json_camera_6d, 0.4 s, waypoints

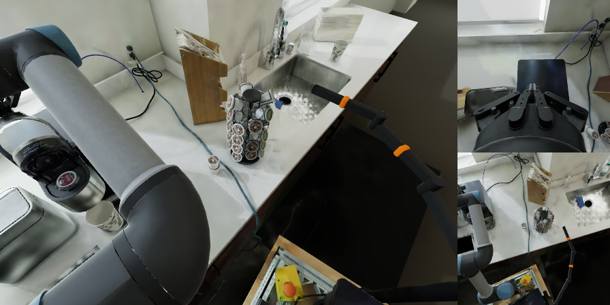R -558 -98 532, -31 27 91, 70 -58 41, 1. Camera 817, 0 -58 -82
{"arm": {"position": [-0.558, -0.098, 0.532], "rotation": [-0.642, -0.767, 0.008, 0.700, -0.581, 0.415], "gripper": 0.001}}

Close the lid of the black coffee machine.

{"arm": {"position": [-0.537, -0.091, 0.508], "rotation": [-0.640, -0.768, 0.004, 0.700, -0.581, 0.416], "gripper": 0.000}}
